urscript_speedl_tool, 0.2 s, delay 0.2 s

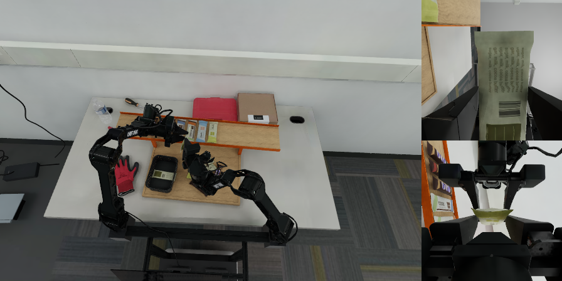R -93 894 508, -35 -4 94, 17 -99 2, 44. L -97 894 546, 98 17 -11, 18 -98 2, 43. Camera 1213, 2 86 50, 100 -3 0

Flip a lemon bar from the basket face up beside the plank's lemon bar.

speedl(in_tool([0.000, 0.000, 0.000, 0.00, 0.00, 0.00]), a=5) # right
rq_move(162) # right
speedl(in_tool([0.000, 0.000, 0.000, 0.00, 0.00, 0.00]), a=5) # left
rq_move(46) # left
